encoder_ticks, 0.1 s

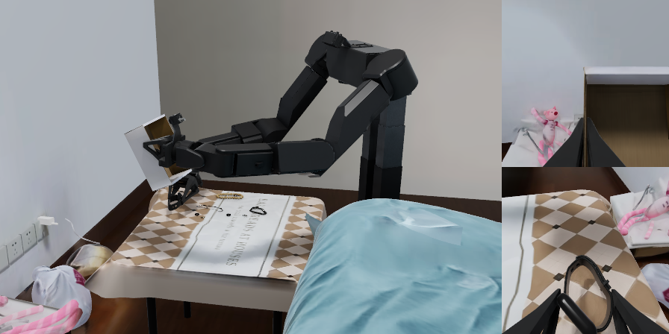R joints -36 9 17 -52 -13 39 28, 604 -76 70, 57 60 -56, 73 -69 0, 50. L joints 58 -14 -17 38 26 -43 -3, 725 143 332, 74 -66 7, -67 -75 1, 3. Camera 977 1693 832, -32 -88 -34, -94 34 0
1640,2152,2241,1457,1896,2487,2367,50,2707,1890,1859,2484,2345,1561,2019,3

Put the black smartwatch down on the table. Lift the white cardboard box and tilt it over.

1640,2152,2241,1457,1896,2487,2367,44,2706,1885,1859,2483,2343,1560,2018,1
